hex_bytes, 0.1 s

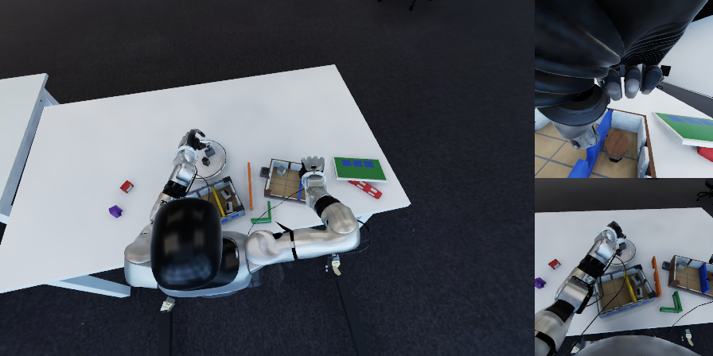R 130 750 453, 0 99 16, -6 16 -98, 44, tips -15 -68 136, -15 -126 133, 0 -81 80, 14 -82 76, 29 -85 72. L -229 730 582, 60 64 48, -56 -9 83, 33, tips -7 70 135, -10 116 132, 0 80 79, 14 84 74, 31 84 74. Camera 831, 0 87 50, 100 0 0

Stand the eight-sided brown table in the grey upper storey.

8238117FC7E980D8697AD80080080080080080080080080080080080080080080080080080080080080093E800800800800800800800800800800800800800800800
